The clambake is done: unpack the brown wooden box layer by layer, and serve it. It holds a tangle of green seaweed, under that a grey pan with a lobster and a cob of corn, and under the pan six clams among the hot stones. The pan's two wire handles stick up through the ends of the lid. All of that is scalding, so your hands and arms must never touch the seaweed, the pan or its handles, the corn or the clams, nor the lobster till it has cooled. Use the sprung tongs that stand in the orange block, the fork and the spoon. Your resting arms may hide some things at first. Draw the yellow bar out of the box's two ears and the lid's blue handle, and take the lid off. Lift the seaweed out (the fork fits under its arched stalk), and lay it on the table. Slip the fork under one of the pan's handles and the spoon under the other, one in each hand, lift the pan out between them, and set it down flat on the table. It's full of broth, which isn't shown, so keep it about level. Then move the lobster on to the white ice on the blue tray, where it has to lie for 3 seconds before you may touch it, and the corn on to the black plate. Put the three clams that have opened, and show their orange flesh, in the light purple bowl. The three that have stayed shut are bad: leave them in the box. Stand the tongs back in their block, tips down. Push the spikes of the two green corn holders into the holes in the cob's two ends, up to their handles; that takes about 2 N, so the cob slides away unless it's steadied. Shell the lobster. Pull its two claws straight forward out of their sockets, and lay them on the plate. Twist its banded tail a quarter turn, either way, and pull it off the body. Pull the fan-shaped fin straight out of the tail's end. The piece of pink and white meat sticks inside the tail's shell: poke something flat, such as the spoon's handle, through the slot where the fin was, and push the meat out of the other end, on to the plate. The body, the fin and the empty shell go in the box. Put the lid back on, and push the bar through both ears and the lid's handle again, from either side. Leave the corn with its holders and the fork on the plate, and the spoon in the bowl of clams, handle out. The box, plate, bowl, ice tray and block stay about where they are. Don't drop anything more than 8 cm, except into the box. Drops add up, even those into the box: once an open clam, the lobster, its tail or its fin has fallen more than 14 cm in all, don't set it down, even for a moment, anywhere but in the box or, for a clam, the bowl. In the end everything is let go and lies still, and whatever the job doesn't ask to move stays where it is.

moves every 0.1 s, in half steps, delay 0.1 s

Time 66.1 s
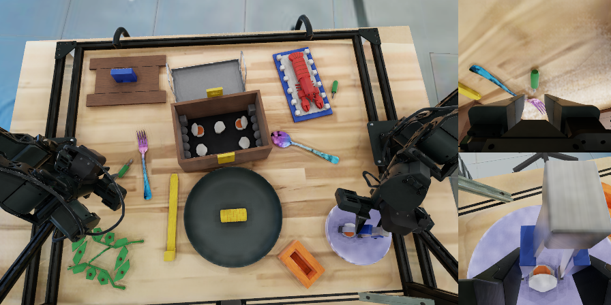C575 R577661245482571432404501527036 L426675283529586542416502555027

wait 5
R500476500
R500454500
R496440506500504500500
R489440513500506500500
R466432538500518500500
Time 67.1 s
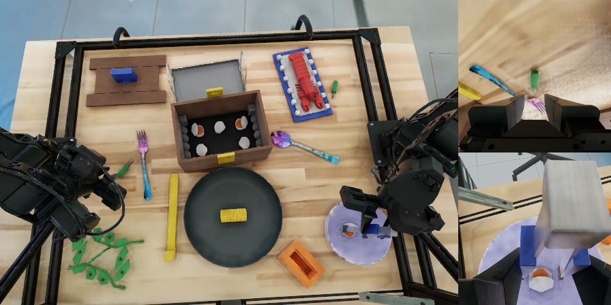C575 R576651246480572433404501529036 L426675283529586542416502555027

R449426557500530500500
R434424573500538502500
R428428580500540500500
R419440590500542500500
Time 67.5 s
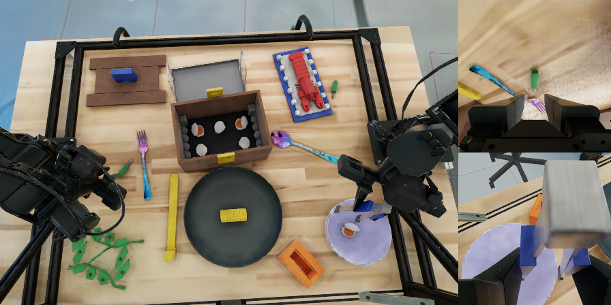C575 R565638257467571438412501548036 L426675283529586542416502555027

R417452594500542500500
R413466598500544500500
R411474599500544500500
R409484601500542500500
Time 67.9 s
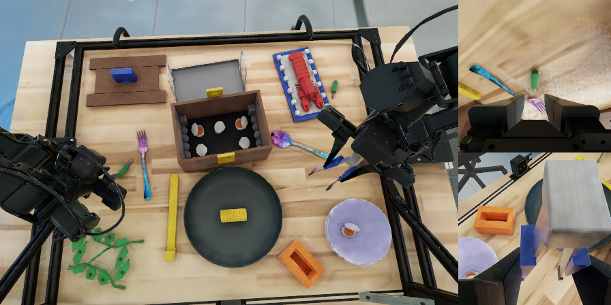C575 R548630276450571451431501572036 L426675283529586542416502555027

R409490601500542500500
R409498601500544500500
R409500601500544500500
R409508601500544500500
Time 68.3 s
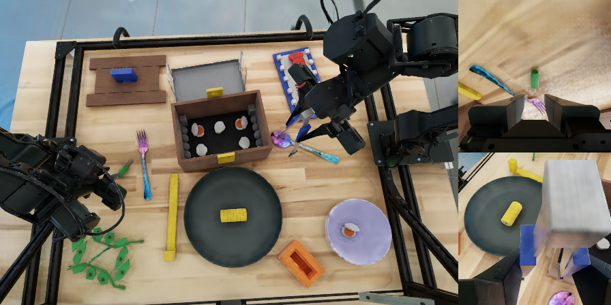C575 R530628295438571468455501589036 L426675283529586542416502555027

R411514601500544500500
R421528588500542500500
R434540575500540500500
R453568550500534500500
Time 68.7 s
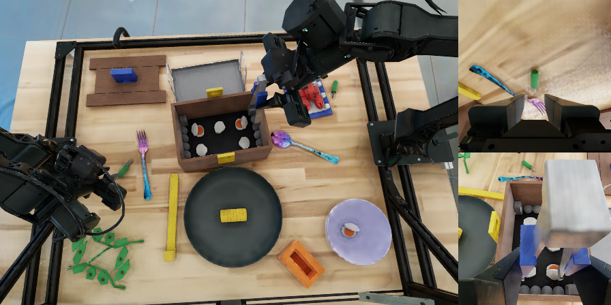C575 R514633314431572488484501599036 L426675283529586542416502555027

R468588534500530500500
R485580519500520500500
R493558510500510500500
R498530502
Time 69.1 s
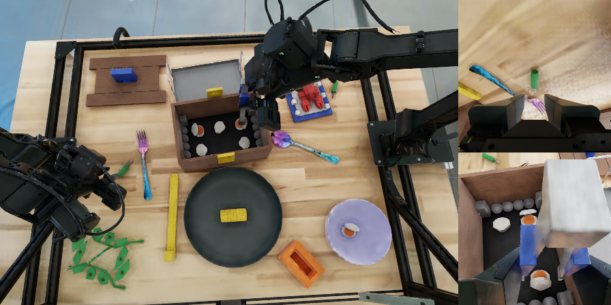C575 R508648320430572501502501600036 L426675283529586542416502555027

R500512500
hold
hold
R500516500
R500530502500502498500
